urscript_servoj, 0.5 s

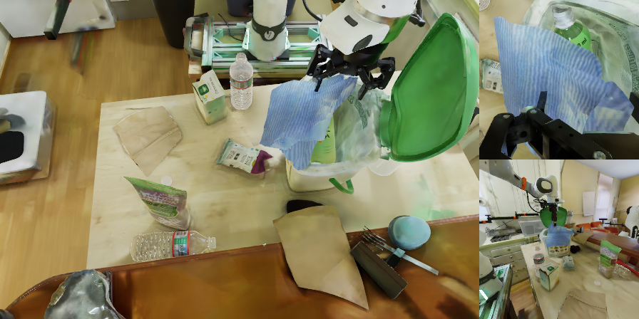R joints 0 -7 11 -114 -1 106 24, 509 101 274, -2 -4 -100, 22 97 -4, 87. Camera 923 -102 779, -46 0 -89, 1 100 -1
servoj([0.0044, -0.1138, 0.1953, -1.9838, -0.0176, 1.8482, 0.4179])
rq_move(7)

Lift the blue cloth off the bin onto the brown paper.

servoj([-0.0040, -0.1449, 0.1859, -2.0278, 0.0274, 1.8874, 0.3805])
rq_move(214)
